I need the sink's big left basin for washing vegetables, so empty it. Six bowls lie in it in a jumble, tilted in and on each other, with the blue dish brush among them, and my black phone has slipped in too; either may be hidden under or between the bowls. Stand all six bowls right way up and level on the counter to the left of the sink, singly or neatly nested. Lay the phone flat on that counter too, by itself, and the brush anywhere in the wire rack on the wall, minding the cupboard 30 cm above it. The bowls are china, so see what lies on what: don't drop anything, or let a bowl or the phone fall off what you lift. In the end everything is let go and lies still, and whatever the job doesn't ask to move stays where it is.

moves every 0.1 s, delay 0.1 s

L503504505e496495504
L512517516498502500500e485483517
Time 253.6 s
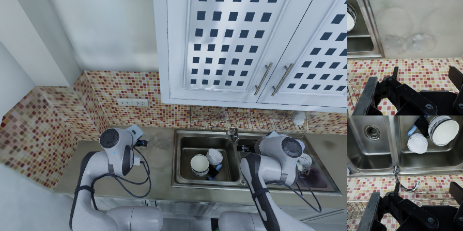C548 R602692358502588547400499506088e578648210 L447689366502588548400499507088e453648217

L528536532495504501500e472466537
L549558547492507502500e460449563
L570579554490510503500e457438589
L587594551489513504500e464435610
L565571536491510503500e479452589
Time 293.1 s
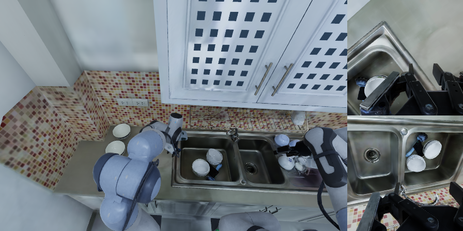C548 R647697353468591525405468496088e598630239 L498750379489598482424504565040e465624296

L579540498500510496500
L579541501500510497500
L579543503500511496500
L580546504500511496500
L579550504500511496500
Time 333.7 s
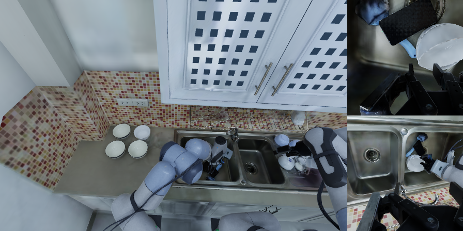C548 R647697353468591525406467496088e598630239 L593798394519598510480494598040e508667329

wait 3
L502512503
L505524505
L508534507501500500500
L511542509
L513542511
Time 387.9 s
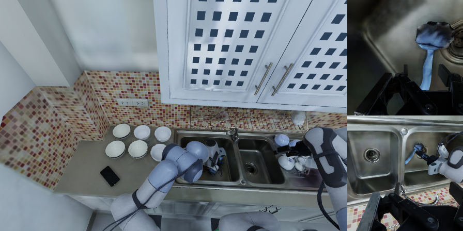C548 R647697353468591525406468496088e598630239 L591815389529596495424526560058e510677333

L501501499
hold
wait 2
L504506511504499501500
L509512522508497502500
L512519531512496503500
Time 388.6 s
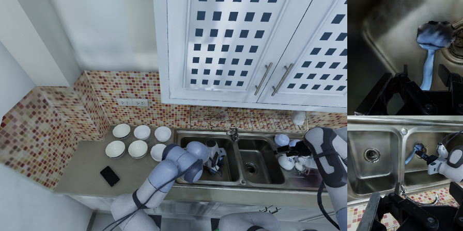C548 R647697353468591525406468496088e598630239 L592816390530595497424526560058e511678332

L515525535514495504500
L516528531513495504500
L515529526512496504500
L512527520508497503500
L510525516506498502500
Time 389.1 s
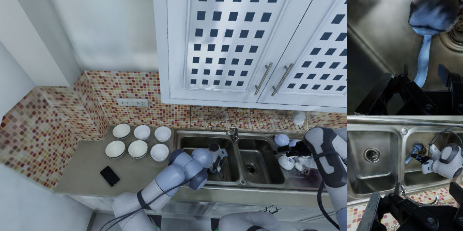C548 R647697353468591525406468496088e598630239 L597824399527595511421516559058e517689329

L507521514503499501500
L506519513503499501500
L505516512
L504514510
L503509508
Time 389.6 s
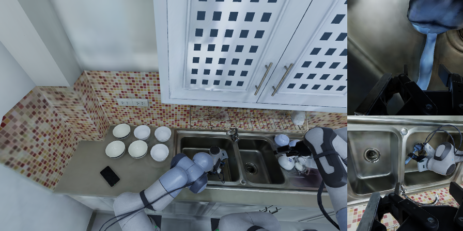C548 R647697353468591525406468496088e598630239 L599832401528595514421514560058e519699329

L501504507
L500501506
L499499505
L499499504
L498499504
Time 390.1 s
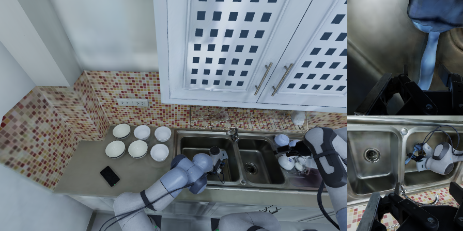C548 R647697353468591525406468496088e598630239 L600834402528595515421514560058e519702329

L498500503
hold
hold
hold
L501501499500500500460
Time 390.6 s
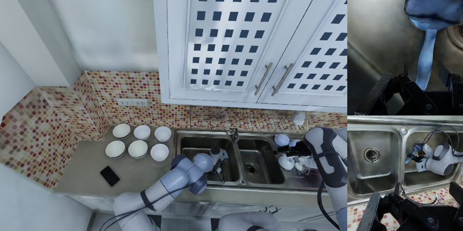C548 R647697353468591525406467496088e598630239 L600834403526595516420512559058e519702329

L500500500500500500460
L500500500500500500460
L499499501500500500460
L500499500499500500473
L500500500499500500477
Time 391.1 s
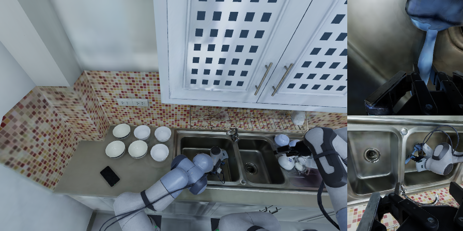C548 R647697353468591525406467496088e598630239 L600834403526595516420512559024e520703329

L500499500500500500477
L500500500500500500477
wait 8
L500493500
L501486499
L501475498
L502465496
L501452491501496499490
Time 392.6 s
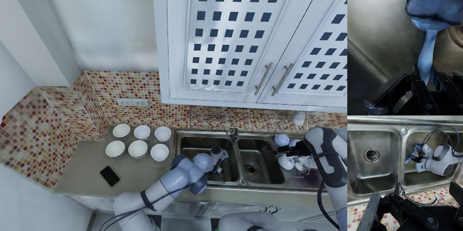C548 R647697353468591525406467496088e598630239 L601832404527595516420512559024e520701328

L497444484502492498490
L492435477503487497490
L488429472504484496490
L484446473502488497490
L482464477501493499490
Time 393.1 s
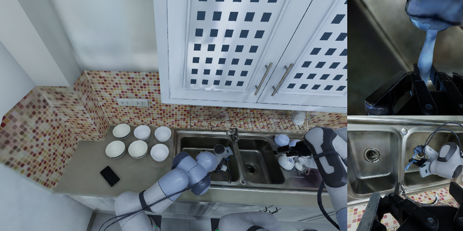C548 R647697353468591525406467496088e598630239 L605814403530592524415514550024e521688324

L481482483499496500490
L482492489499497501490
L485495492
L489494493
L491494492
